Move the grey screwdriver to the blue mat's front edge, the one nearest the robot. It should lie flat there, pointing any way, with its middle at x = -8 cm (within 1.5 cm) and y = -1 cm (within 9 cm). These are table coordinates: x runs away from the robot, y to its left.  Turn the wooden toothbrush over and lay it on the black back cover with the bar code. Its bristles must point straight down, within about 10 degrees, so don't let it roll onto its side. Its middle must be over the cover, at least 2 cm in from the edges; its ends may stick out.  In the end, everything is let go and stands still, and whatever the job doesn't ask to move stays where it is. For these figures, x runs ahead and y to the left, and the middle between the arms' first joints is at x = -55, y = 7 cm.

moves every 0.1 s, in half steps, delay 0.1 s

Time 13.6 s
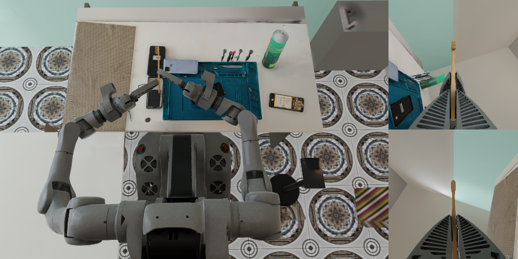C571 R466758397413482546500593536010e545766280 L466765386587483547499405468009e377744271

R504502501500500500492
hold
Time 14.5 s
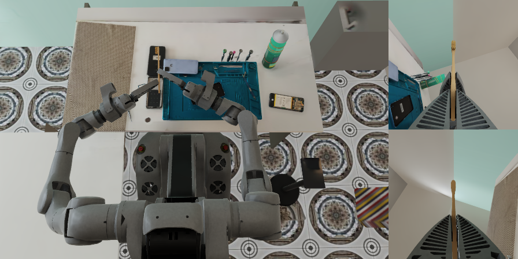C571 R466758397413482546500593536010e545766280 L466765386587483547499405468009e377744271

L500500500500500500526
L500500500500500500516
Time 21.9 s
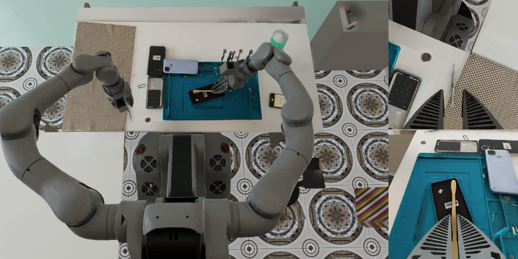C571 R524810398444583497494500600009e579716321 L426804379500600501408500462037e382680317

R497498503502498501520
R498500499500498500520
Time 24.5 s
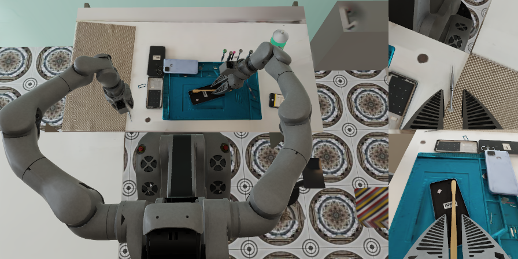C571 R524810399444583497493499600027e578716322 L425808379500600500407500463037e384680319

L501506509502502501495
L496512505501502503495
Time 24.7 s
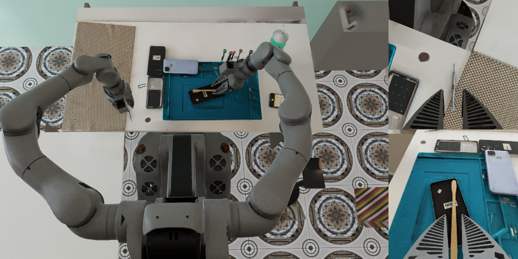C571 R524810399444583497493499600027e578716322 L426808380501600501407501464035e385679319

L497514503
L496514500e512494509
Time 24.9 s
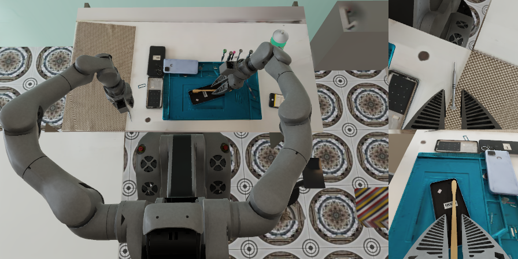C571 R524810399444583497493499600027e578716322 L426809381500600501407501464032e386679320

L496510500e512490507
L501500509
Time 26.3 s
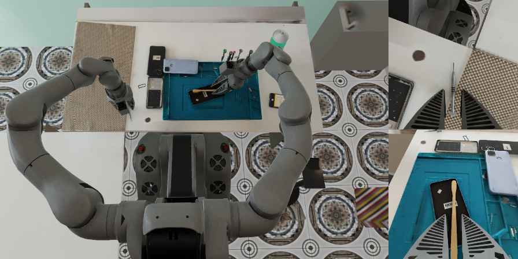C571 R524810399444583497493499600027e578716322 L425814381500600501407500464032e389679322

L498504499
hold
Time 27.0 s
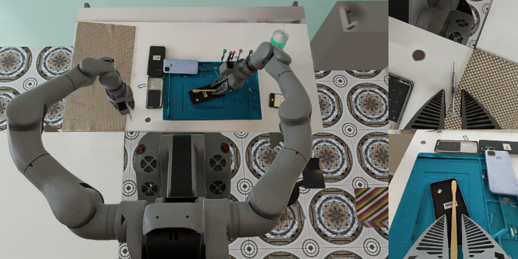C571 R524810399444583497493499600027e578716322 L425815381500600501407500464032e389679322

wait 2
L499498502
L499496502
L500498500500502500495
L500498500500502500495
L500498500500502500490
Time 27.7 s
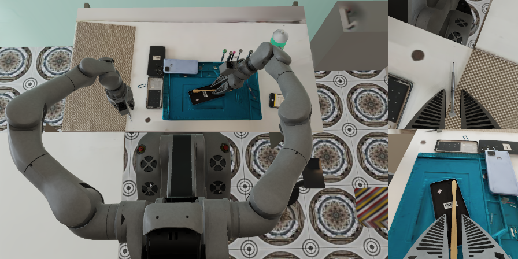C571 R524810399444583497493499600027e578716322 L425815381500600501406500465027e389679322

L502498501500500500490
L502498501500500500490
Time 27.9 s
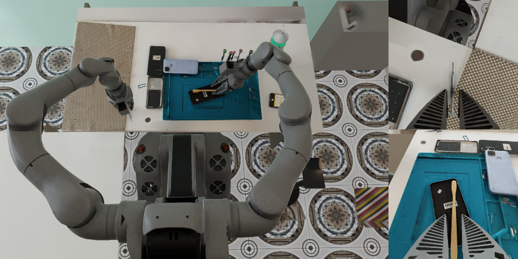C571 R524810399444583497493499600027e578716322 L425815381500600501406500465017e389679322

L502498501500500500492
L502498501500500500494
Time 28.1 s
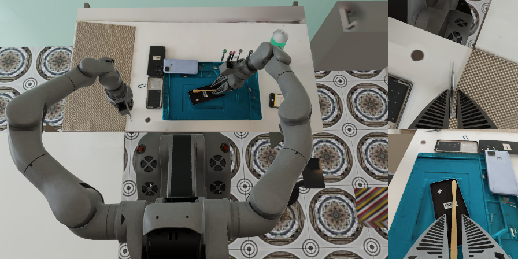C571 R524810399444583497493499600027e578716322 L425815381500600501406500465009e389679322

L502498501500500500495
L502498501500500500495
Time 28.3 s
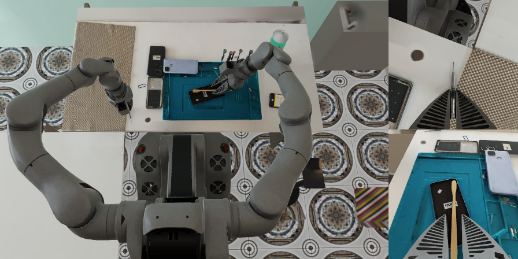C571 R524810399444583497493499600027e578716322 L425815381500600501406500465008e389679322

L502498501501500498495
L502498501501500498505
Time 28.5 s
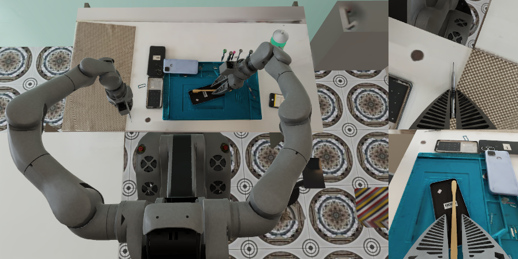C571 R524810399444583497493499600027e578716322 L425815380500600501406500465008e389679322

hold
hold
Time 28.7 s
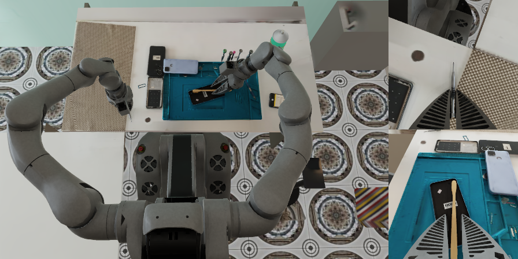C571 R524810399444583497493499600027e578716322 L425815380500600501406500465008e389679322

R500496500 L499492502
R500494500 L499484502
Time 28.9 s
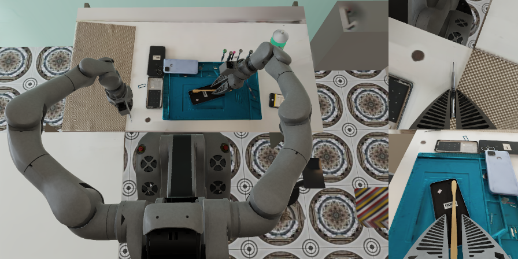C571 R524810398444583496493499600027e578716322 L425814381500600501406501465008e388679322

R503486503 L509472499500498500500
R505478504 L519462496500494500500
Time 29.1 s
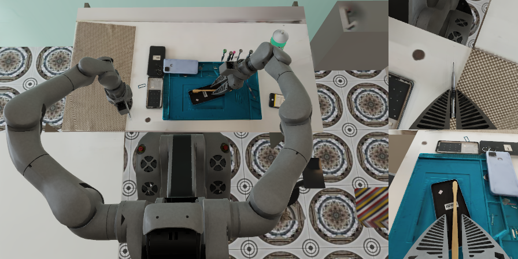C571 R523809398444583496493499600027e578715322 L426812380500600501407500464008e388677321

R513460505 L537452499500484500500
R521444506 L552446498500476500500
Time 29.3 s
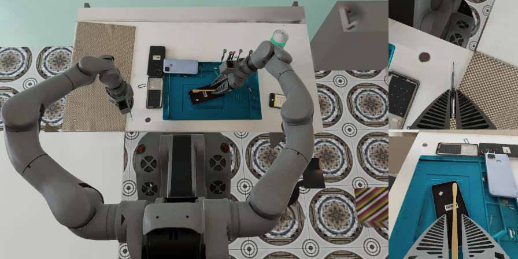C571 R524805398443582496492499600027e580713322 L429808380500600501409500459008e388675321

R532430506 L579448496500466500500
R537424505 L597454492500458500500e540458517
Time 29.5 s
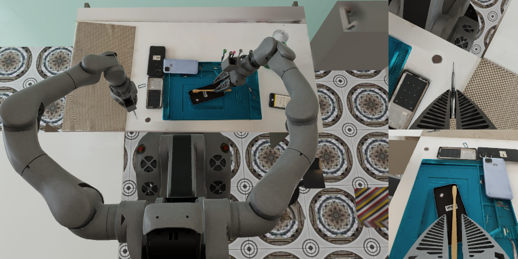C571 R526799398444582496492499600027e583710321 L436802379500600501414500449008e390672322

R536426507 L613468489502452501500e562462528
R534430506 L624472495503450503500
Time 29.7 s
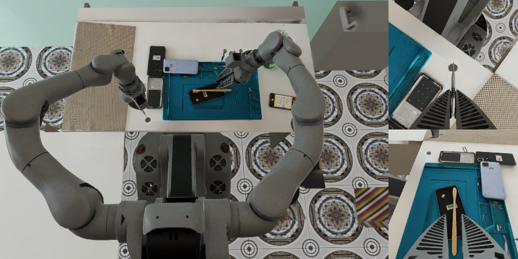C571 R529791399444583496492499600027e585706321 L446799378500600500425501434008e395669324

R526448505e513462499 L628492491501448503500
R519464505e509468499 L629512482499446502500
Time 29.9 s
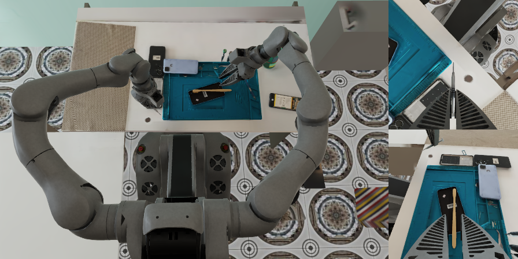C571 R532787398444583496493500600027e586703320 L459796378500600502439501421008e403668327

R507474509 L622526478499450502500
R500486506 L612532480499454502500e606530531
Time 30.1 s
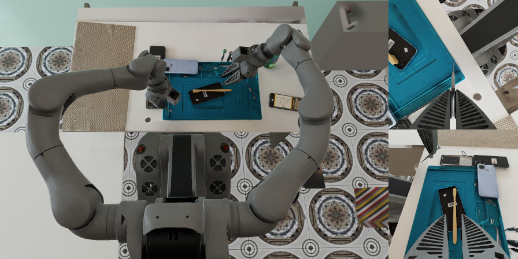C571 R533784399444583496493499600027e587701320 L472798377500600502454502411008e412670331

L591534481497462501500e592530522
L575530488499470502500
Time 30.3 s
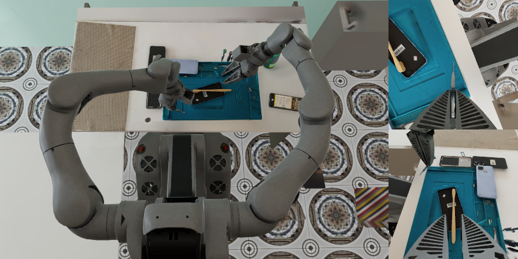C571 R533784399444583497493499600027e587701320 L481800375500600501468501405008e421673333

L551526489499480502500
L535522487497486501500
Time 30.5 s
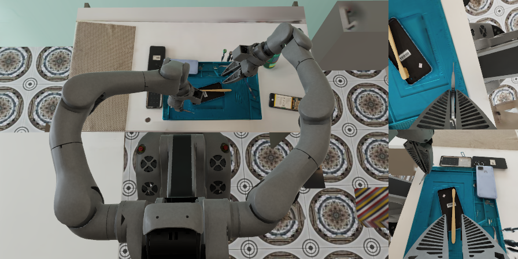C571 R533784399444583497493499600027e587700320 L486803374499600501475501403008e427676334

L516512491498492499500
Re499488502 L506508496
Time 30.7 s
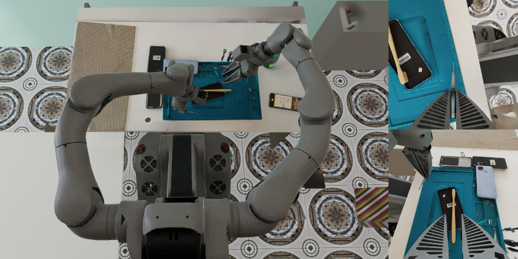C571 R533784399444583497493499600027e587700320 L488804374499600501478501402008e429677335

Re499488502 L501504496
R498492510 L501502496
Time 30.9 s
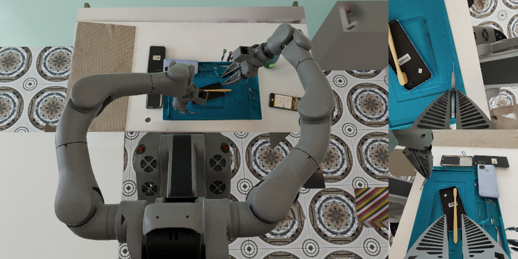C571 R533784399444583496493500600027e587699320 L488804374499600501478501402008e429677335

R500496506
hold
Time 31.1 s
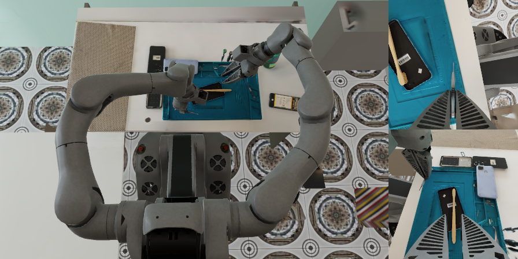C571 R533784399444583496493500600027e587699321 L488804374499600501478501402008e429678335

hold
hold
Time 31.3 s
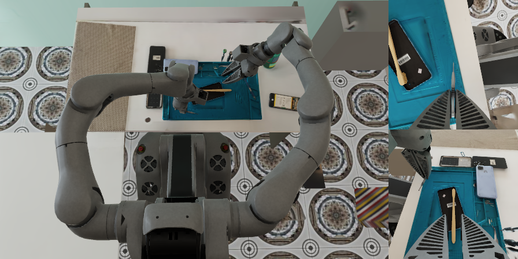C571 R533784399444583496493500600027e587699321 L488804373499600501479501402008e429678335

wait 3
L500508500
L500514500
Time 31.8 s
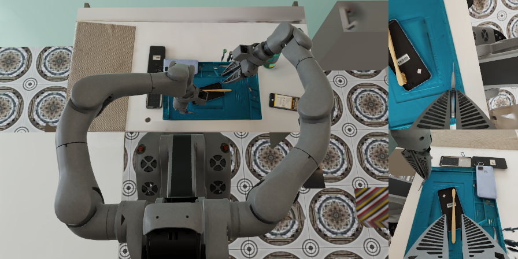C571 R533784399444583496493499600027e587699321 L488805373499600501479501402008e429678335

L498516499
L498514499
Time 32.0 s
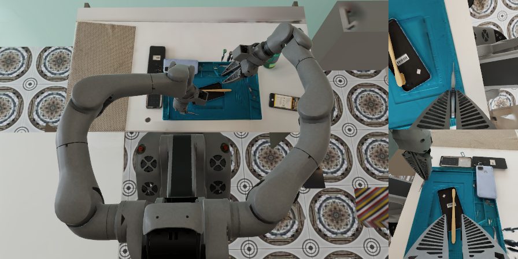C571 R533784399444583496493499600027e587699321 L488806373499600500479500402008e429679335

L499512502
L499512502
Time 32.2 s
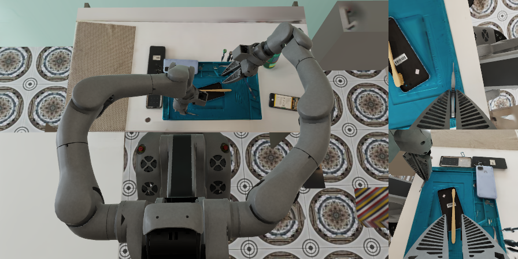C571 R533784399444583497493499600027e587699321 L488807373499600500479500402008e429680335

L499512502
L499512502
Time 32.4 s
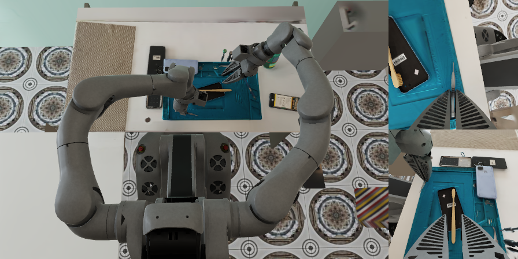C571 R533784399444583497493499600027e587699321 L488808373499600500479500402008e430680335

L499512502
L499508502
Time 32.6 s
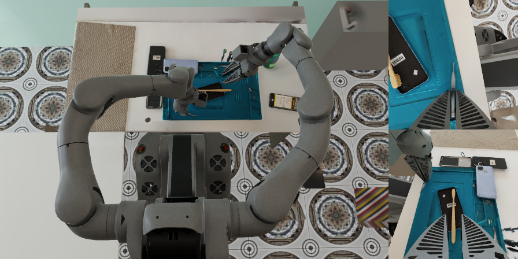C571 R533784399444583497493499600027e587699321 L488809373499600500479500402008e430681335

L499508502
L499510504
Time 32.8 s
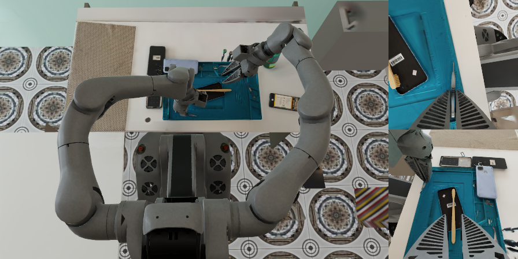C571 R533784399444583497493499600027e587699321 L488809373499600500479500402008e430681335

L499512504
L499512504
